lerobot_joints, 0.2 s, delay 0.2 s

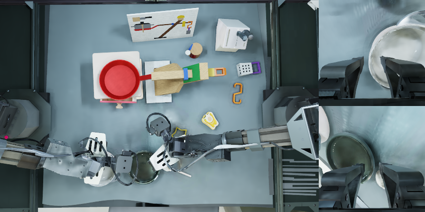R joints 11 19 21 25 23 53, -142 -2 33, -27 42 -87, 41 -76 -50, 24. L joints -23 3 36 -1 51 -16, -117 192 45, -1 1 -100, -99 13 1, 29. Camera 0 2 848, 5 -1 -100, -1 -100 1
{"right_j1.pos": 11.2, "right_j2.pos": 19.3, "right_j3.pos": 21.1, "right_j4.pos": 24.7, "right_j5.pos": 22.5, "right_j6.pos": 52.5, "right_grip.pos": 39, "left_j1.pos": -22.9, "left_j2.pos": 3.1, "left_j3.pos": 35.7, "left_j4.pos": -0.7, "left_j5.pos": 50.9, "left_j6.pos": -15.6, "left_grip.pos": 47}

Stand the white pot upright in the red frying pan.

{"right_j1.pos": 11.5, "right_j2.pos": 19.9, "right_j3.pos": 20.7, "right_j4.pos": 24.5, "right_j5.pos": 22.3, "right_j6.pos": 52.5, "right_grip.pos": 33, "left_j1.pos": -22.9, "left_j2.pos": 3.1, "left_j3.pos": 35.6, "left_j4.pos": -0.7, "left_j5.pos": 50.9, "left_j6.pos": -15.6, "left_grip.pos": 40}
